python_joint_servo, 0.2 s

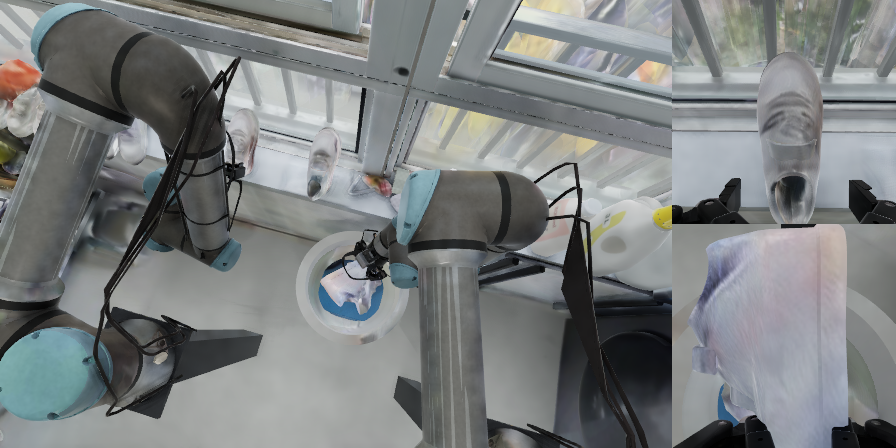R joints 104 -3 97 -167 -69 54, 356 -24 -113, -34 27 -90, 67 74 -3, 41. L joints 79 -19 131 -238 -84 171, 509 420 138, 59 0 -81, 0 -100 0, 87. Camera 155 3 1097, 26 7 -96, 27 -96 0
right.servo_j([1.819, -0.060, 1.685, -2.907, -1.212, 0.940])
right.gripper.move(0.041)
left.servo_j([1.386, -0.326, 2.294, -4.156, -1.461, 2.988])
left.gripper.move(0.087)

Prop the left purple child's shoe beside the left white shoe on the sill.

right.servo_j([1.642, -0.273, 1.897, -2.689, -1.103, 1.342])
right.gripper.move(0.001)
